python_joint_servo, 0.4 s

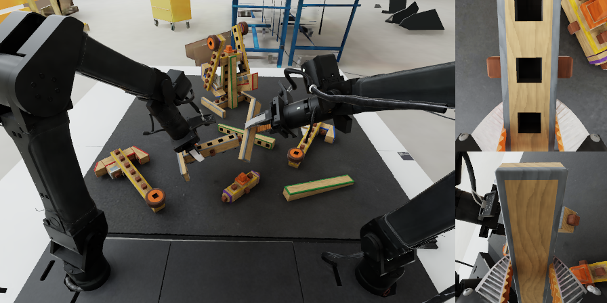R joints 25 78 47 -14 -40 22, 290 -56 210, 29 80 -52, 40 -60 -69, 31. L joints -20 98 61 -35 20 48, 313 97 106, 12 -43 -90, -96 -29 1, 31. Camera -218 11 557, 77 0 -64, 1 -100 1
right.servo_j([0.435, 1.354, 0.812, -0.241, -0.706, 0.385])
right.gripper.move(0.031)
left.servo_j([-0.357, 1.709, 1.063, -0.616, 0.349, 0.838])
left.gripper.move(0.031)

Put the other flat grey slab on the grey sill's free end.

right.servo_j([0.491, 1.372, 0.856, -0.368, -0.659, 0.568])
right.gripper.move(0.020)
left.servo_j([-0.257, 1.753, 1.105, -0.557, 0.633, 1.283])
left.gripper.move(0.019)
